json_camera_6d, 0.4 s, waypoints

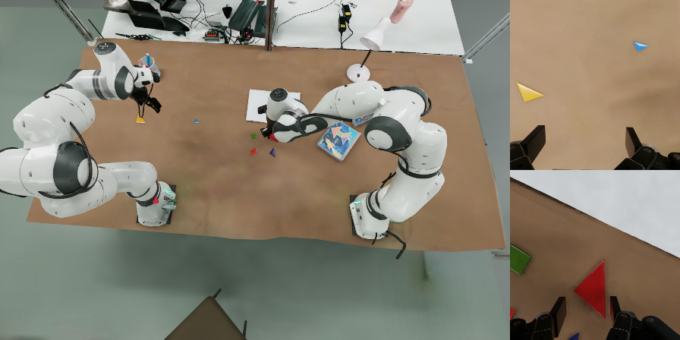R 97 -187 1251, 0 31 95, 93 -34 11, 51. L -488 -289 1086, 0 30 95, 91 40 -13, 88. Camera 1172, 0 -31 -95
{"right": {"position": [0.097, -0.187, 1.251], "rotation": [-0.360, -0.887, 0.289, 0.933, -0.343, 0.110], "gripper": 0.051}, "left": {"position": [-0.488, -0.289, 1.086], "rotation": [0.425, -0.863, 0.274, 0.905, 0.404, -0.132], "gripper": 0.088}}

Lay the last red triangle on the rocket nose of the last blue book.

{"right": {"position": [0.094, -0.185, 1.278], "rotation": [-0.361, -0.887, 0.289, 0.933, -0.344, 0.111], "gripper": 0.051}, "left": {"position": [-0.488, -0.289, 1.086], "rotation": [0.424, -0.863, 0.274, 0.906, 0.403, -0.131], "gripper": 0.088}}
